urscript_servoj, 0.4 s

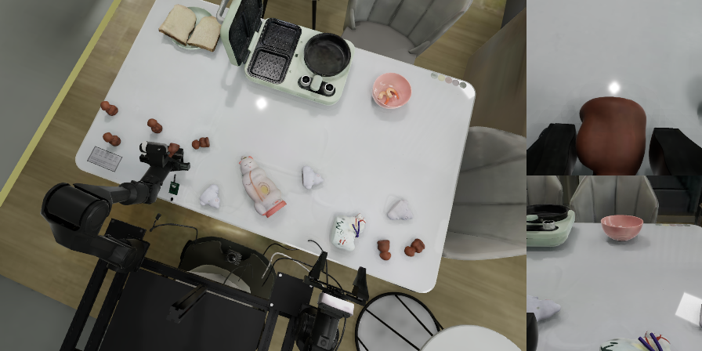R joints 0 -1 3 -1 7 0, 183 -290 183, 99 -1 -11, 0 -100 4, 84. L joints -4 103 -20 -14 -39 1, 340 308 21, 76 13 -63, 17 -99 1, 34. Camera 177 -74 944, 20 7 -98, 34 -94 0
servoj([-0.0005, -0.0221, 0.0521, -0.0139, 0.1284, 0.0084]) # right
rq_move(0) # right
servoj([-0.0644, 1.7923, -0.3565, -0.2479, -0.6871, 0.0135]) # left
rq_move(151) # left

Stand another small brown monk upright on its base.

servoj([-0.0703, 1.7075, -0.3641, -0.2847, -0.5962, 0.0681]) # left
rq_move(255) # left
